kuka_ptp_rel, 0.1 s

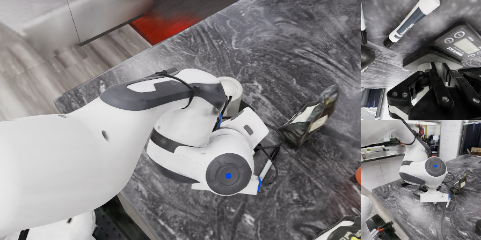R joints 28 -30 -50 -159 48 155 -105, 449 -72 56, 55 46 -70, -65 76 -1, 18. Camera 45 -351 779, 39 42 -82, 72 -69 0

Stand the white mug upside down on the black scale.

PTP_REL {A1 -2.80, A2 -1.14, A3 1.93, A4 -0.32, A5 -2.02, A6 -1.18, A7 2.02}
GRIP(58.1)
